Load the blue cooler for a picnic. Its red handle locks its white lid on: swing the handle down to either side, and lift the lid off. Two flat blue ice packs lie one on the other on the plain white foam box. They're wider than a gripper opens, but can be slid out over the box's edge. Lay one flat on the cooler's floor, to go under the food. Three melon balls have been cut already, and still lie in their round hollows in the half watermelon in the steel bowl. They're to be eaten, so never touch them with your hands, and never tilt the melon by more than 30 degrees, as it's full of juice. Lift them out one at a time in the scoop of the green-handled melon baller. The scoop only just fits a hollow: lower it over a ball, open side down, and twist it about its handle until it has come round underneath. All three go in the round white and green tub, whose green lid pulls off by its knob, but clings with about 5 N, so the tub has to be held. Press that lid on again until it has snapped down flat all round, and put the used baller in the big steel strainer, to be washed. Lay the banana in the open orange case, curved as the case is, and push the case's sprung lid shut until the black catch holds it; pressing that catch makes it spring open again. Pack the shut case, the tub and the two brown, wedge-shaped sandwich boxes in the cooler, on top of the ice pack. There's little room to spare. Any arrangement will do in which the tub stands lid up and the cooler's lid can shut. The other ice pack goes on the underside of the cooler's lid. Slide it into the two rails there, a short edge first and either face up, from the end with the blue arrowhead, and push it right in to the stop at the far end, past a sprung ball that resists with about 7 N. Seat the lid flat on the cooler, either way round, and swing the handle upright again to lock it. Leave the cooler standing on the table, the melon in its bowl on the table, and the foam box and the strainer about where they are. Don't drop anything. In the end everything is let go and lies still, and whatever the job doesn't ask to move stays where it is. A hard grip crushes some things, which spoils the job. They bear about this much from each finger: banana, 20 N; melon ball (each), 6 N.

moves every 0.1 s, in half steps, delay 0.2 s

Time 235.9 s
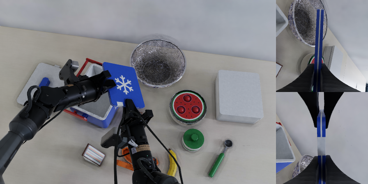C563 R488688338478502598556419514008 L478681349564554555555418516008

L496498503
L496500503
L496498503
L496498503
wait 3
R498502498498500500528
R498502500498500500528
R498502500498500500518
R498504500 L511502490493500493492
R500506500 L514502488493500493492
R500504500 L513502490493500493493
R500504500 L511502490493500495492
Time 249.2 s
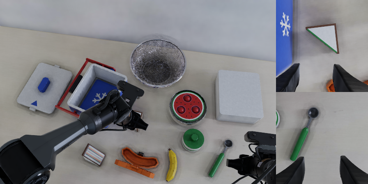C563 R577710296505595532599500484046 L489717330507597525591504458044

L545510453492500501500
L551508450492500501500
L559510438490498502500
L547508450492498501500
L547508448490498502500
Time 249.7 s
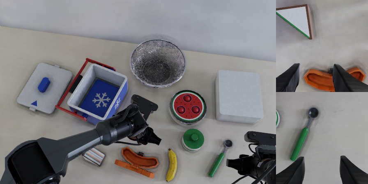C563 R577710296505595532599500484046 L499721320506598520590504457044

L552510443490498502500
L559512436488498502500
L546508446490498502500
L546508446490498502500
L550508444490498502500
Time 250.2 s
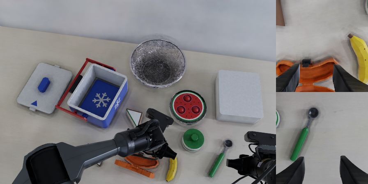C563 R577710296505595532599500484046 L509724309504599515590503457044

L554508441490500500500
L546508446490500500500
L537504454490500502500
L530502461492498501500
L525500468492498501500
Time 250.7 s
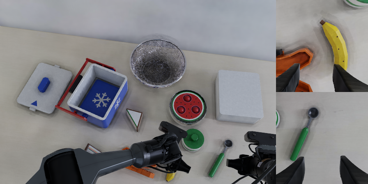C563 R577710296505595532599500484046 L518727300504599511590501457044

L522500472494498501500
L518498475
L515498478
L515496478494500501500
L515496479494500501500
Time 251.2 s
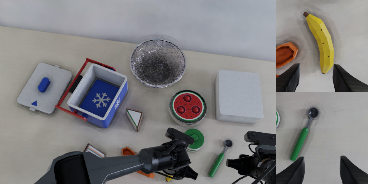C563 R577710296505595532599500484046 L522729295504600509590500457044

L515496479
L509496482
L506494487
L502492490
L503492491
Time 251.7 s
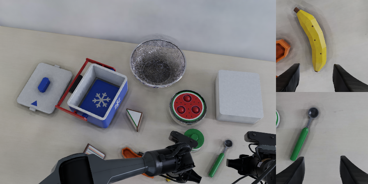C563 R577710296505595532599500484046 L524730293503600508590500457044

L503492491
L503492491
L501494492
L501496494
hold
hold
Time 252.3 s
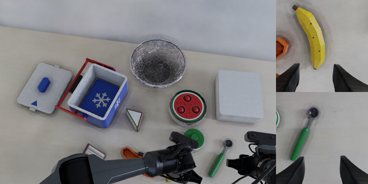C563 R577710296505595532599500484046 L525729292503600506590500457044

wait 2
L501520504
L499536506
L499546508
L497540509
L497536509
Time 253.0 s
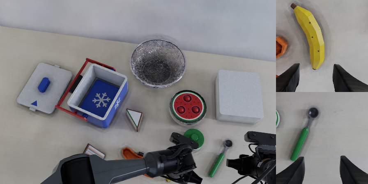C563 R577710296505595532599500484046 L525732292503600506590500457044

L497532509
L497532507
L495530507
L495528507
L495528507
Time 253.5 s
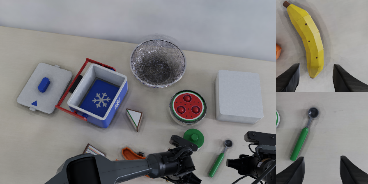C563 R577710296505595532599500484046 L525737292503600506590500457044

L495528507
L495522507
L495516507
L495512507
L495510507
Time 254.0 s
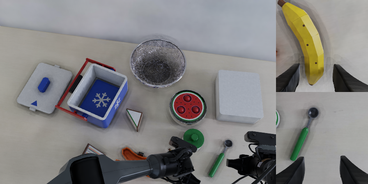C563 R577710296505595532599500484046 L525740292503600506590500457044

L495510507
L495508505500498500495
L496506503500498502495
L498502500500500500495
L498500500500500500495
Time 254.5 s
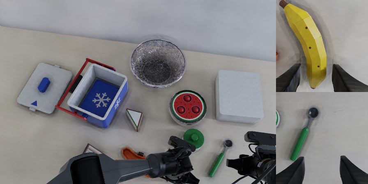C563 R577710296505595532599500484046 L525741293503600506591500458040

L500498500500500500495
L500498500500500500495
L500498500500500500495
L500498502500500500495
L500498500500500500495
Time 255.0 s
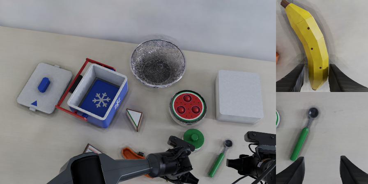C563 R577710296505595532599500484046 L524741293502600506591500458031

L500498500500500500495
L500498500500500500495
L500498500500500500495
L500498500500500500495
L500498500500500500495
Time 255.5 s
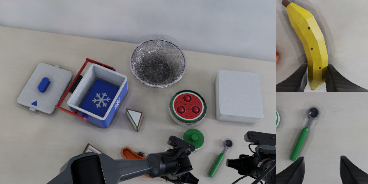C563 R577710296505595532599500484046 L524741293502600506591500458024

L502498500500500500495
L502498500500500500508
hold
hold
hold
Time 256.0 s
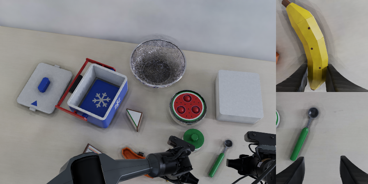C563 R577710296505595532599500484046 L524741293502600506591500458024

hold
L501470506502506498500
L499444508502512498500
L499440518502528498500
L498448527503540495500
L497460531503548495500
L497468531504550497500
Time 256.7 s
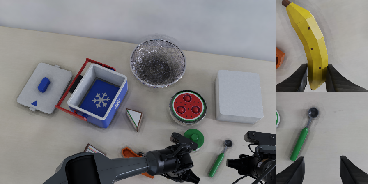C563 R577710296505595532599500484046 L525734296505600506585499447024

L496468529504552497500
L498466529505552495500
L498466529505552495500
L498466529503552495500
L492470526503552495500
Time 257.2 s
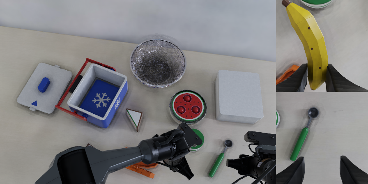C563 R577710296505595532599500484046 L524728302509599506561499421024

L488474524501552496500
L481480521502552498500
L474488516502552500500
L465494511500552500500
L458502506498552502500
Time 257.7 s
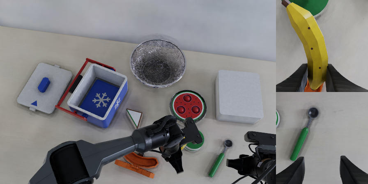C563 R577710296505595532599500484046 L521724308514599504529500404024

L450510502499554504500
L445514498499552504500
L441518497497552505500
L441520497497552505500
L441522497499552504500
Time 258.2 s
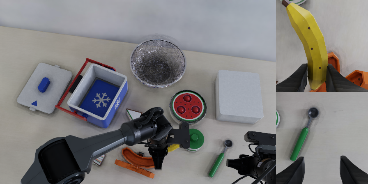C563 R577710296505595532599500484046 L510725309511599497493498400024

L439524497499552504500
L459516496498534500500
L463514498498532500500
L465512497498530500500
L465514495498530502500
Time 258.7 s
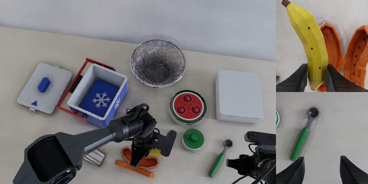C563 R577710296505595532599500484046 L499729309507599492464495407024

L475510494498522502500
L477510495500518500500
L479508497500516500500
L477510497500516500500
L479508497498514502500
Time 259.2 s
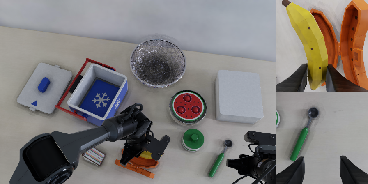C563 R577710296505595532599500484046 L494730309504599491449494414024

L479508495498514502500
L479508495498516502500
L479508495500514502500
L485506496500510502500
L490504498
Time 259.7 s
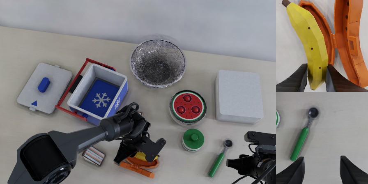C563 R577710296505595532599500484046 L490731309503599489441493419024

L492504499
L492504499
L493504497
L493504497
L494502499
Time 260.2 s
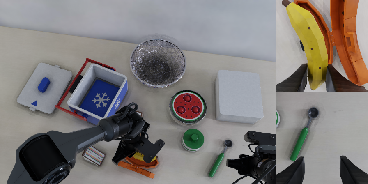C563 R577710296505595532599500484046 L490732309503599489440493420024

L496502499
hold
hold
hold
hold
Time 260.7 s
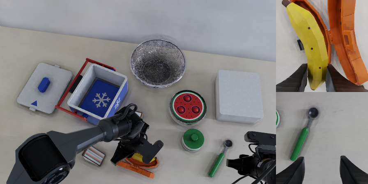C563 R577710296505595532599500484046 L489732309502599490439493421024

L501510496504498497500
L501518494506496497500
L501522492506494497500
L505520491506494497500
L505514493506496497500
L505512495
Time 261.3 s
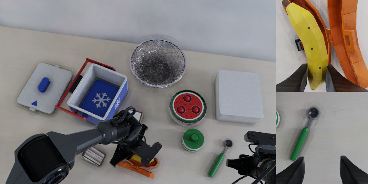C563 R577710296505595532599500484046 L488735308503600492440496420024

L503514495
L503516495
L503516495
L503514495
L503512493
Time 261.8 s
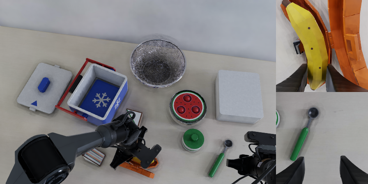C563 R577710296505595532599500484046 L489737308505600495441499419024

L501510494
L501508494
L501508494
L501508494
L501506494
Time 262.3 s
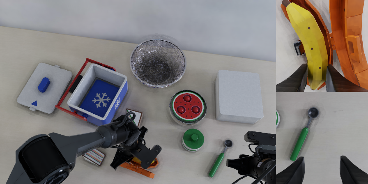C563 R577710296505595532599500484046 L489738308505600495441499419024

L499504496
hold
hold
hold
hold
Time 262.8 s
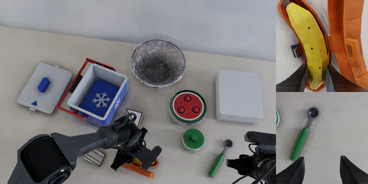C563 R577710296505595532599500484046 L489739307505600495441498419024

L500500500500500500514
L500500500500500500507
hold
hold
hold
hold
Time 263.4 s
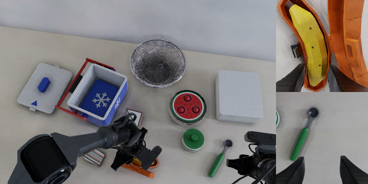C563 R577710296505595532599500484046 L489739307505600495441498419032

hold
L498472502
L497446505
L499414494500494500495
L499392482500490500495
L501400455502480502495
L502416431503474506495
L503466429503472506495
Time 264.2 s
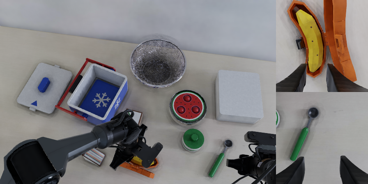C563 R577710296505595532599500484046 L489725304505600495445499416026

L499504439503474506495
L495526452503478506495
L499524468504484501495
L503520481504488499495
L502520490504492499495
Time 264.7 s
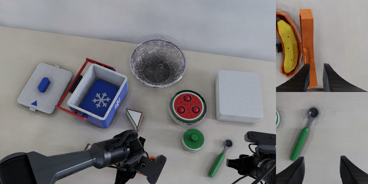C563 R577710296505595532599500484046 L489724291501600497460498408016

L503520491502496500495
L501520494502498500495
L501518496500498500495
L501518496500498500495
L501518496500496500500
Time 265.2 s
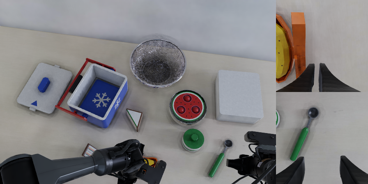C563 R577710296505595532599500484046 L490727289501600499463499407005

L501516496
L500510498
L500506498
hold
hold
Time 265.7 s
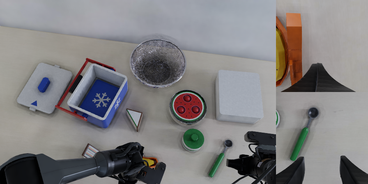C563 R577710296505595532599500484046 L490730288501600499465499406000

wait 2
L504510514
L508520527
L517516546
L525506561
L530498566
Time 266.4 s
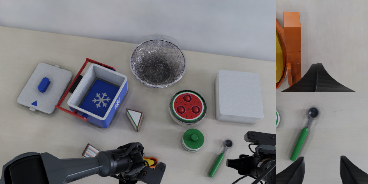C563 R577710296505595532599500484046 L490733290499600498466498406000

L528496565
L523504557
L518510550
L511520533
L505528521
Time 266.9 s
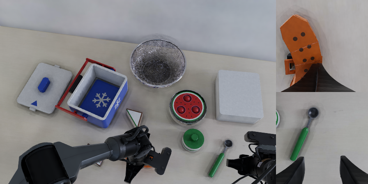C563 R577710296505595532599500484046 L495734302501600499465500406000

L502528514
L502526512
L499524506
L499524506
L499498506
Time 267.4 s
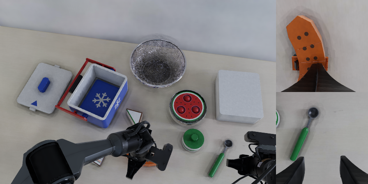C563 R577710296505595532599500484046 L496735303502600499465500406000

L501474504
L508466501499486496540
L518460497498472490540
L526458498498462486540
L532460495496458484523
L531462493495458483510
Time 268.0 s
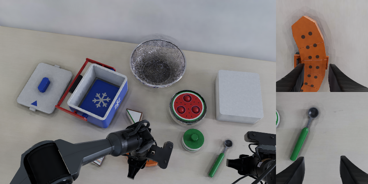C563 R577710296505595532599500484046 L498732303504600500475501403046

L531462491495460483500
L525470494498472486500
L518478497498486490500
L514484502501494494500
L512484502501498494500
